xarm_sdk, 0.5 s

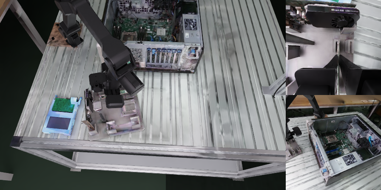R 366 -104 61, -20 -27 -94, -81 59 0, 2. Camera 710 -277 749, -31 34 -89, 74 67 0
arm.set_servo_cartesian([365.8, -103.6, 60.9, 179.7, -19.9, -125.8])
arm.set_gripper_position(19)

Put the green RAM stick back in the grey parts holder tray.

arm.set_servo_cartesian([363.8, -105.5, 54.6, 179.7, -20.1, -126.4])
arm.set_gripper_position(0)
